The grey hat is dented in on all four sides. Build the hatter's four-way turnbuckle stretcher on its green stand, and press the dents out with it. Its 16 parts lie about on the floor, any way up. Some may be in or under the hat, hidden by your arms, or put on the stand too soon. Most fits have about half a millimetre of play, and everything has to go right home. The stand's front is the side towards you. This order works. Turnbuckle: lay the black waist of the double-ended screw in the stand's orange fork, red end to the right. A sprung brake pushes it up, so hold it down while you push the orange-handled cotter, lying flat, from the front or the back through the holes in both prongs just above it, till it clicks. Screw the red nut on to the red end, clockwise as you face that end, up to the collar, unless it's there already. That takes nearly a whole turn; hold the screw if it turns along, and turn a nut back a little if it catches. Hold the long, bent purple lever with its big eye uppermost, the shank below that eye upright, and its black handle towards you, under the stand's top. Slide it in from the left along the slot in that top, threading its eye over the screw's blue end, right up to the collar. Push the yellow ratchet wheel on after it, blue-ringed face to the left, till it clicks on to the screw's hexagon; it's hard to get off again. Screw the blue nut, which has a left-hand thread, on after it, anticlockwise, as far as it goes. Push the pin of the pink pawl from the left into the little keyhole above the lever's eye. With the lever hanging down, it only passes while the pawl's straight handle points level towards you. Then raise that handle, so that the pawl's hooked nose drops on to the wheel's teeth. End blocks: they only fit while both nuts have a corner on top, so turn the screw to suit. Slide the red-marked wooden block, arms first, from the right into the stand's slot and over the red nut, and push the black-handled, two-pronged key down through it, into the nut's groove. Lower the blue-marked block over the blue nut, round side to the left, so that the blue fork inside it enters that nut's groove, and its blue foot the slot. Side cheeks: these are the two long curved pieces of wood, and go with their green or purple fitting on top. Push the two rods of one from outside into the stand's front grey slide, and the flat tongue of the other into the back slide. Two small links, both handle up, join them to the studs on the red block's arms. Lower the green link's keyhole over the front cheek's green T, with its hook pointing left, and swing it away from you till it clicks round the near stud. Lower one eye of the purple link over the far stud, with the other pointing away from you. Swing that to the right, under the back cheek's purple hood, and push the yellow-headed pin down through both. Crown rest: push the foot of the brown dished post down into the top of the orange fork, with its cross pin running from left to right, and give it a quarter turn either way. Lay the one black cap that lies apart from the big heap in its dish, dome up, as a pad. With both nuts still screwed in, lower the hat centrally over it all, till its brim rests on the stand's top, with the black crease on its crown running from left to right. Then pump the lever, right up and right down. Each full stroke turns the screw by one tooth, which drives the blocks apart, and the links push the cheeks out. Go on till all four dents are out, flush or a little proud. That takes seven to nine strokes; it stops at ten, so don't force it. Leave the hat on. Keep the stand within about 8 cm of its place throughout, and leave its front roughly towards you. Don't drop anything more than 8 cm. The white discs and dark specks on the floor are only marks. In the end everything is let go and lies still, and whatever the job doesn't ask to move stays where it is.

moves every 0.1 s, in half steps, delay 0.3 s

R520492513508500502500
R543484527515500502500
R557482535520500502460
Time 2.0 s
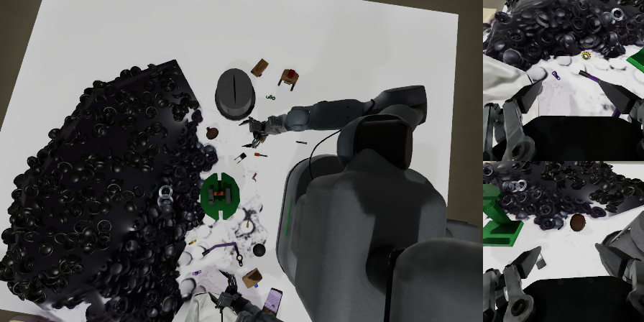C583 R496774316421560490487499599101e623667313 L466772154427559534543502590102e593671122

R555478534521500503460
R555478534521500503460
R555478534520500502471
R556480536520500502483
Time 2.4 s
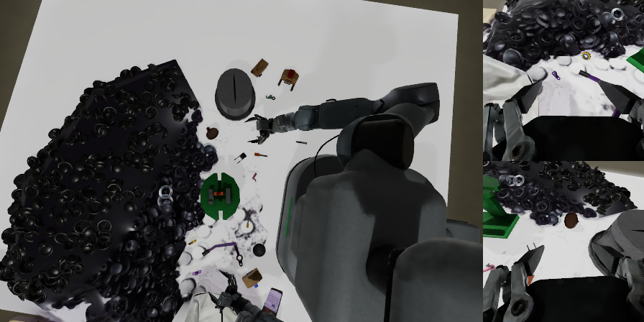C583 R504771321420560497487487598081e628662312 L466772154427559534543502590102e593671122

R556480536521500503492
R555482538524500504500
R555482538525500503500
R548488543531500504500
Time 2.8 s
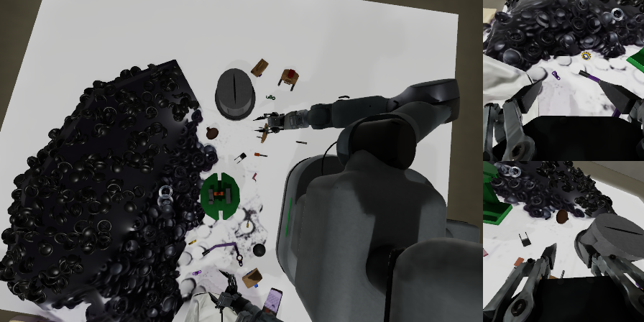C583 R515766328418557506487472595044e634654311 L466772154427559534543502590102e593671122

R539494544535500504500
R532500543535502504500
R528500541536502505500
R526500541536502505500
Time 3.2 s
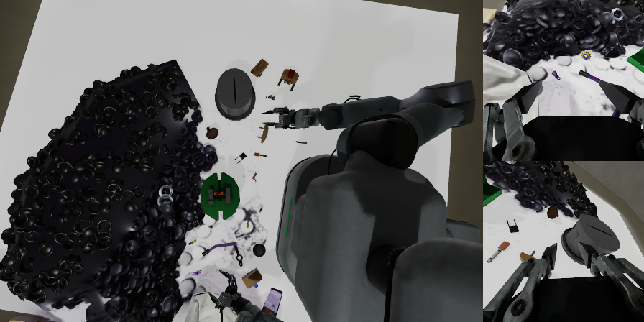C583 R524762336416552517487452587043e638650307 L466772154427559534543502590102e593671122

R526502541534502505500
R526502541534500505500
R527502542536500505500
R524504542536502505500
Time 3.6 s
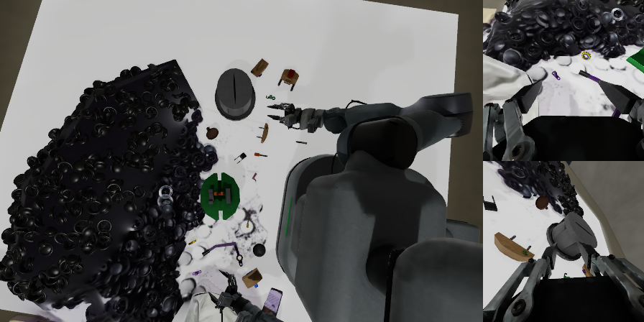C583 R530761344414542530490430570043e638653301 L466772154427559534543502590102e593671122

R524506542535502504500
R510512534535500504500
R499518532535500504500
R477526524536500505500
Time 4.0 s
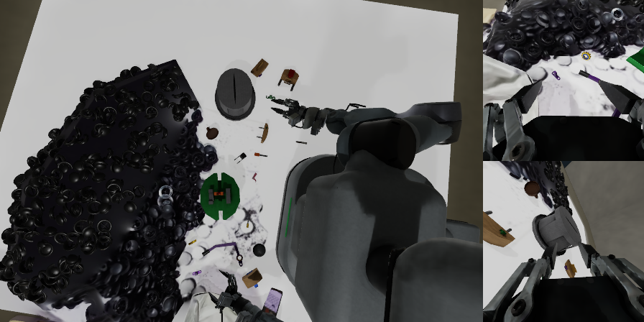C583 R534760352413529539493413549043e635660298 L466772154427559534543502590102e593671122

R466532521536502505500
R460534516531502504500
R468530513523500502500
R476524511518500503500
